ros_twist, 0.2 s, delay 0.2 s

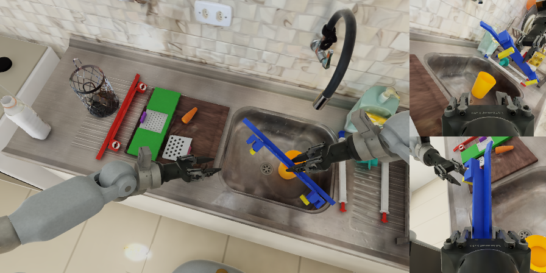R 482 -74 267, -20 66 -73, 88 -21 -43, 38. L 443 145 215, 50 -80 -33, -66 -60 46, 51. Camera 173 102 1025, 40 11 -91, 27 -96 0

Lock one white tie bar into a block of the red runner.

right_twist: {linear: {x: -0.037, y: 0.030, z: -0.025}, angular: {x: -0.21, y: -0.37, z: 0.07}}
right_gripper: {position: 0.000}
left_twist: {linear: {x: 0.017, y: 0.136, z: 0.007}, angular: {x: 0.06, y: 0.12, z: 0.18}}
left_gripper: {position: 0.052}
